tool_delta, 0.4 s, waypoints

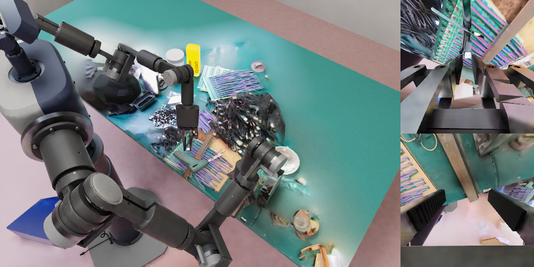R 134 1046 455, -5 100 -3, 52 0 -86, 75. L -62 1072 691, -2 93 -37, 100 -1 -8, 18. Camera 1125, -1 82 58, 100 1 0

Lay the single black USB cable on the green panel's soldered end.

R500500500 L509500517501501500497
